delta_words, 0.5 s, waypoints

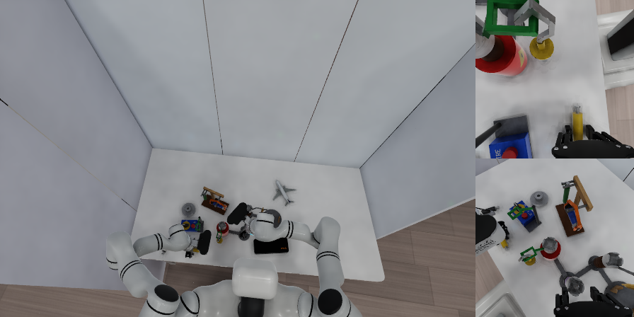R 24 1206 265, -18 97 16, 68 0 74, 45. L -230 1335 199, 0 100 -1, -17 -1 -98, 30. Camera 1349, -1 89 46, 100 1 0

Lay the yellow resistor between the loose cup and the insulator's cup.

R up 2 tipaway 0 close 17 L right 0 tipaway 0 close 30
